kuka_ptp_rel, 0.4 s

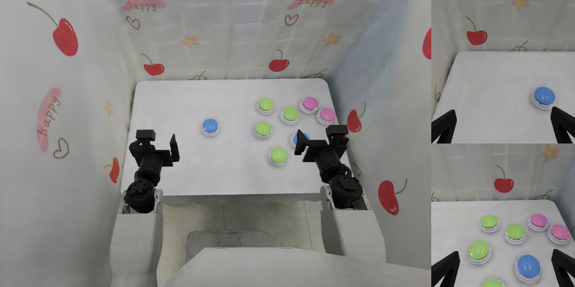R joints 30 -3 -2 125 -4 -26 0, 451 -239 304, 93 0 -36, 0 -100 -1, 89. L joints -31 3 3 -125 4 27 0, 441 244 295, 92 0 -39, 0 -100 1, 89. Torso joints -130. Base. Head 0 66. Camera 160 59 901, 40 1 -92, 0 -100 -1

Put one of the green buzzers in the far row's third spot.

L: GRIP(89.0)
SET_base({forward 19.0, left 5.8, turn_left 0.04})
